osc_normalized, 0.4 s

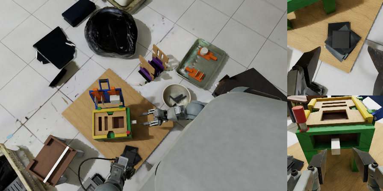R 272 -91 160, 64 68 -36, 73 -69 0, 41. L 179 120 202, 17 -36 -92, -90 -43 0, 70. Camera 123 51 1200, 21 -23 -95, -75 -67 0

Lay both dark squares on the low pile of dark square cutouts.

[0.193, -0.207, 0.163, 0.000, 0.000, 0.000, 0.18, 0.000, 0.000, 0.000, 0.000, 0.000, 0.000, -0.39]
